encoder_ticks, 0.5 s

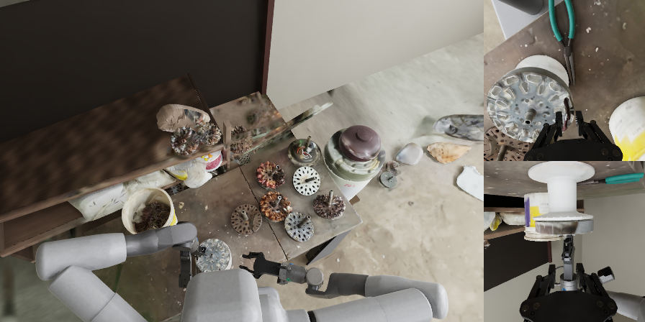R joints 67 83 -125 -134 -140 23 -2, 227 -44 163, 33 91 -24, -94 34 0, 32. L joints -124 40 131 -127 -1 -19 -61, 276 134 140, -1 0 -100, 13 99 0, 20. Camera 19 -29 1276, 50 -3 -87, -9 -100 -1
2810,2990,629,526,459,2315,2030,32,633,2505,3539,604,2032,1827,1359,20

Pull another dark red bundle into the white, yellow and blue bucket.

2810,2990,629,526,459,2315,2030,32,658,2502,3537,606,2056,1833,1364,21
